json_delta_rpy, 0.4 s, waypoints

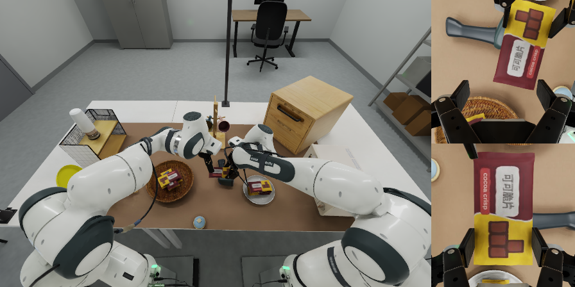R 406 -32 162, -4 41 -91, 100 3 -3, 66. L 424 55 200, 0 -17 -99, -97 -25 4, 87. Camera -81 17 964, 65 1 -76, 1 -100 -1

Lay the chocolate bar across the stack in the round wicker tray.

{"right": {"position": {"x": 8.7, "y": 8.9, "z": -3.3}, "rotation": {"roll": -0.2, "pitch": -1.0, "yaw": -0.1}, "grip": 0.30}, "left": {"position": {"x": -12.3, "y": -8.9, "z": -17.9}, "rotation": {"roll": -3.2, "pitch": -2.0, "yaw": -12.4}, "grip": 1.00}}
